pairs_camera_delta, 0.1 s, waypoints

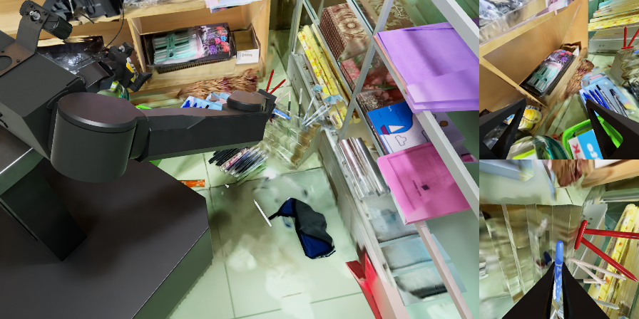R 103 -178 1387, 38 -8 92, 43 -87 -25, 10. L -329 -310 1312, 54 -38 75, 69 71 -13, 99. Camera 1181, 0 -58 -81

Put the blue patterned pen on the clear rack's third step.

R: position x=+28 y=+17 z=-2 rotation rx=-1.8 ry=-0.4 rz=+1.1 grip=-7
